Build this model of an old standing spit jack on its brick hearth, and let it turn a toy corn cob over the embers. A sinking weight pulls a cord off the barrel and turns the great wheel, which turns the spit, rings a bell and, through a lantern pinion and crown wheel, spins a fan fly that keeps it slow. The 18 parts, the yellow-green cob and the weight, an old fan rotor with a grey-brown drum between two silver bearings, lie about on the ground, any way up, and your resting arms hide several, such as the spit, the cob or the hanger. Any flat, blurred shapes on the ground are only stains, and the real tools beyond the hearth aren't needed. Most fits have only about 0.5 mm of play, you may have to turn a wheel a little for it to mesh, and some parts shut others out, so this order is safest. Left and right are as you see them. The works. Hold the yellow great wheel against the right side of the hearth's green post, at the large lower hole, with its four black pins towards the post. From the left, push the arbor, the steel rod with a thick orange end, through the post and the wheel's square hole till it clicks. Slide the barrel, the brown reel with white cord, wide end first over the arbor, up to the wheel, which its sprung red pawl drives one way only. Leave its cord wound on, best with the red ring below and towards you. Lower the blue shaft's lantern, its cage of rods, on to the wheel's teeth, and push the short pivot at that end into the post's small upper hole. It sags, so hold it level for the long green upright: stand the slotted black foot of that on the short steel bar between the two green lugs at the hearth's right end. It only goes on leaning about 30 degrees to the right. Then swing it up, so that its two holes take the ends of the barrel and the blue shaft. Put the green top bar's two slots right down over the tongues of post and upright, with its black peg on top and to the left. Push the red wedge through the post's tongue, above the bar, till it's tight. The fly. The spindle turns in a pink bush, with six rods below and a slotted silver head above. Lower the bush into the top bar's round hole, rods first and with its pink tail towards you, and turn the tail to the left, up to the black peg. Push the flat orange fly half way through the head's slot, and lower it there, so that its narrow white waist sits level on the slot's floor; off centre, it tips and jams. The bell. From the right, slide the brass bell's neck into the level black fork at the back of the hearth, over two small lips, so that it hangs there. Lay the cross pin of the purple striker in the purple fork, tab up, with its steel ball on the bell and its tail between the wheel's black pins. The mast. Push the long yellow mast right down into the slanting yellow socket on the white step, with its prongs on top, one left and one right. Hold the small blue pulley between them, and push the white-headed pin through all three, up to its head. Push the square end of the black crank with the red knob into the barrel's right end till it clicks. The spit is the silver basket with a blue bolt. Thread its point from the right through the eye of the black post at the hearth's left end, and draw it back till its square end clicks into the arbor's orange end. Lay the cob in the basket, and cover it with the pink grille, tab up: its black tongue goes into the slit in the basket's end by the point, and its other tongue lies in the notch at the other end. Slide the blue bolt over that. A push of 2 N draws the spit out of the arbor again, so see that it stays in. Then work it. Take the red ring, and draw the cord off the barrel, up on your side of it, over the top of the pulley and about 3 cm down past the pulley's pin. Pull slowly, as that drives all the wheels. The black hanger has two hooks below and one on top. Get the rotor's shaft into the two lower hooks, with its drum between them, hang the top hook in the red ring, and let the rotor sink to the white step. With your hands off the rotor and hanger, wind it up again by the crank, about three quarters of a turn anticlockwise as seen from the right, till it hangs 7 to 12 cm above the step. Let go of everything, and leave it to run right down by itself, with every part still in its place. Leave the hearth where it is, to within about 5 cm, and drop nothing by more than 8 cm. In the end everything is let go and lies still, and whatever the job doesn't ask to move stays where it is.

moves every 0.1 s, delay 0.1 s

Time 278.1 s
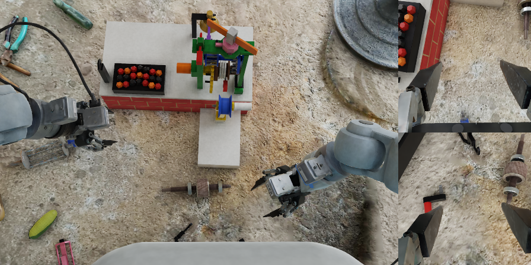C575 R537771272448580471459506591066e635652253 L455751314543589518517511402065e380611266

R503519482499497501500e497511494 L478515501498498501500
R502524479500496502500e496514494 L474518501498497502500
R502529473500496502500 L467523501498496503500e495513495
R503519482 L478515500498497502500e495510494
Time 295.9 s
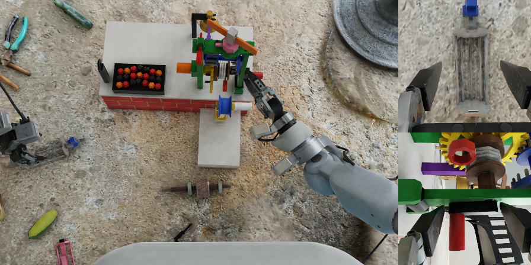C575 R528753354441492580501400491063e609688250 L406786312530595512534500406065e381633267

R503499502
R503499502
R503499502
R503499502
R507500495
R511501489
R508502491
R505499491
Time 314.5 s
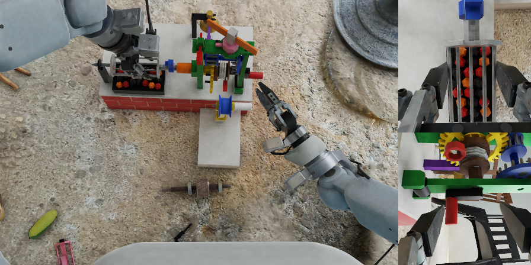C575 R536752346441492580500400491063e615685245 L476753352530596500496502400048e410625296

L504502502
L504503501
L504501500
L503500499
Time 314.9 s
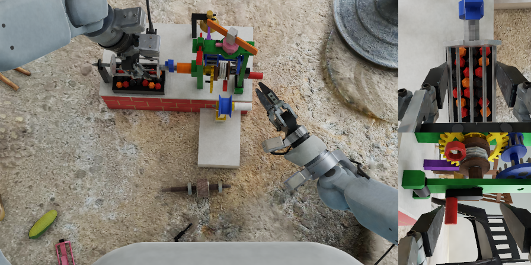C575 R536752346441492580500400491063e615685245 L476754352529596500496501400048e410625296

L503499498
L503498498
L503497497
L503497497
L504499498
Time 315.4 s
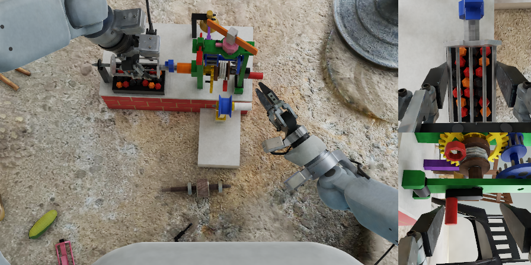C575 R536752346441492580500400491063e615685245 L476753352529596501496502400048e410625296

L505500499
L506501500
L506502500
L505500499
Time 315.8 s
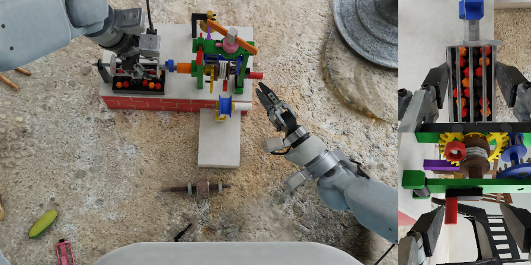C575 R536752346441492580500400491063e615685245 L476754352529596500496501400048e410625296

L505499498
L500500500500500500490
hold
hold
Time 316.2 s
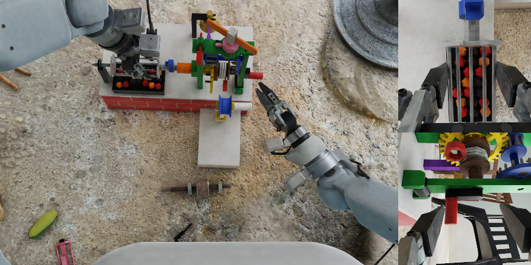C575 R536752346441492580500400491063e615685245 L476754352529596500496501400048e410625296

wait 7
L500500500500500500518
L500500500500500500518
L500500500500500500516
L497501499500500500505
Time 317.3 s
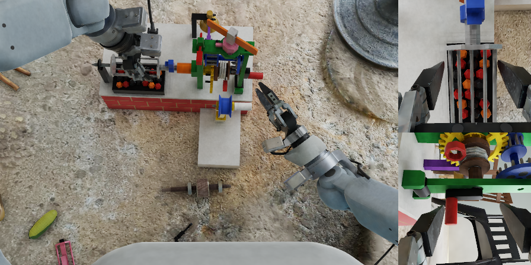C575 R536752346441492580500400491063e615685245 L477753352529596500495502400064e410625296

L497502499
L497502499
L497502499
L497502499
L497502499
L494494499
L492485500
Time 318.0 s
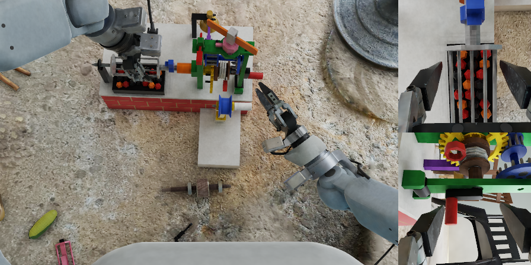C575 R536752346441492580500400491063e615685245 L477753352530595500495501400065e409623295

L490469501
L489459501
L493472501
L497490500
